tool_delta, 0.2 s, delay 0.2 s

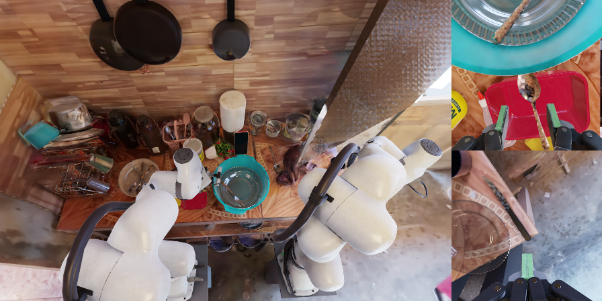R 639 998 375, 0 100 0, 88 0 -47, 0. L -143 1055 420, 7 99 9, -8 10 -99, 50. Camera 1210, -2 87 49, 100 2 0

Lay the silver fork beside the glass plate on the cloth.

L537495478488510542501
